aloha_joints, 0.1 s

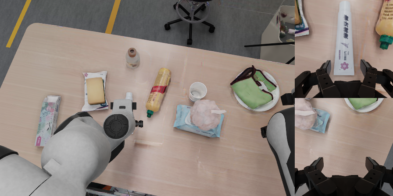R joints -3 -29 -15 -149 -8 121 -71, 364 -376 285, 1 0 -100, 23 -97 0, 85. L joints 98 -11 -122 -167 7 185 -87, 364 122 57, 26 4 -96, 17 -99 0, 60. Camera 148 -2 1010, 34 6 -94, 18 -98 0
[1.715, -0.184, -2.126, -2.919, 0.115, 3.237, -1.514, 0.71, -0.059, -0.508, -0.261, -2.601, -0.146, 2.111, -1.240, 1.00]

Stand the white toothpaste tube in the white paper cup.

[1.718, -0.184, -2.128, -2.919, 0.116, 3.237, -1.515, 0.71, -0.067, -0.547, -0.264, -2.624, -0.156, 2.084, -1.254, 1.00]
